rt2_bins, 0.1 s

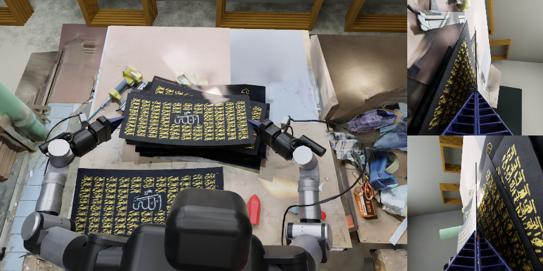R 569 -172 119, 72 62 -31, -22 -22 -95, 3. L 535 345 140, 79 -53 -32, 26 -19 95, 3. Camera 3 -20 1156, 42 3 -90, 7 -100 0

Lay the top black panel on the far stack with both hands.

0 133 127 124 128 128 128 255 133 127 124 128 128 128 255
